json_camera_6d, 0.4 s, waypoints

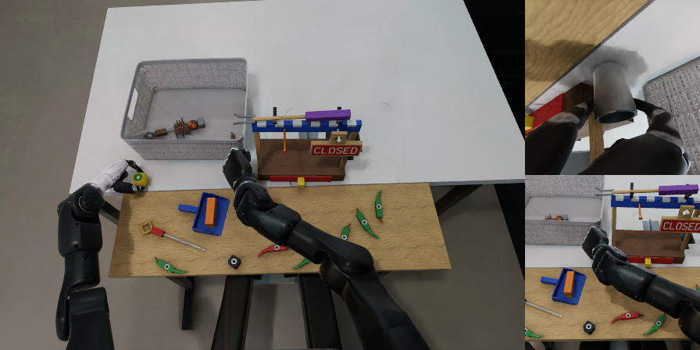R -46 -13 934, 32 -9 94, -77 -61 20, 36, tips 2 87 168, 2 141 186, -10 96 122, -27 101 119, -48 106 117. L -344 15 953, 53 27 81, -24 -86 45, 45, tips -5 95 166, -3 156 173, 7 109 114, 24 112 115, 42 111 114. Camera 862, -4 -45 -89
{"right": {"position": [-0.046, -0.013, 0.934], "rotation": [-0.560, 0.786, 0.262, -0.765, -0.612, 0.199], "gripper": 0.036, "thumb": [0.002, 0.087, 0.168], "index": [0.002, 0.141, 0.186], "middle": [-0.010, 0.096, 0.122], "ring": [-0.027, 0.101, 0.119], "little": [-0.048, 0.106, 0.117]}, "left": {"position": [-0.344, 0.015, 0.953], "rotation": [-0.816, 0.429, 0.388, -0.241, -0.862, 0.446], "gripper": 0.045, "thumb": [-0.005, 0.095, 0.166], "index": [-0.003, 0.156, 0.173], "middle": [0.007, 0.109, 0.114], "ring": [0.024, 0.112, 0.115], "little": [0.042, 0.111, 0.114]}}

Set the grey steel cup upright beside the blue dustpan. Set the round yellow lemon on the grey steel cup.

{"right": {"position": [-0.046, 0.031, 0.896], "rotation": [-0.560, 0.783, 0.271, -0.771, -0.612, 0.176], "gripper": 0.000, "thumb": [0.002, 0.087, 0.168], "index": [0.002, 0.141, 0.186], "middle": [-0.010, 0.096, 0.122], "ring": [-0.027, 0.101, 0.119], "little": [-0.048, 0.106, 0.117]}, "left": {"position": [-0.344, 0.015, 0.953], "rotation": [-0.816, 0.428, 0.388, -0.240, -0.862, 0.446], "gripper": 0.000, "thumb": [-0.005, 0.095, 0.166], "index": [-0.003, 0.156, 0.173], "middle": [0.007, 0.109, 0.114], "ring": [0.024, 0.112, 0.115], "little": [0.042, 0.111, 0.114]}}
